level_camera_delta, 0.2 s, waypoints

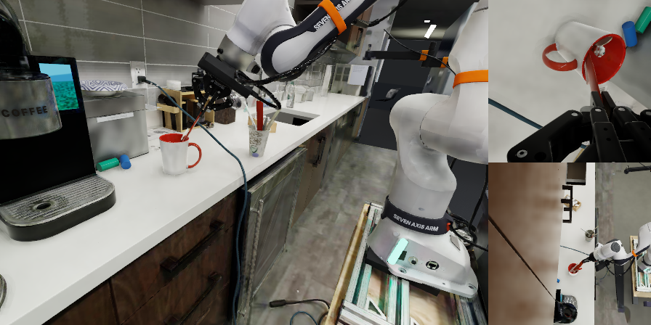R -111 152 692, -46 86 23, -88 -47 -3, 6. Camera 554, 4 40 92, 100 -9 0

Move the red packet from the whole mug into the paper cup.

R510479501500500499494
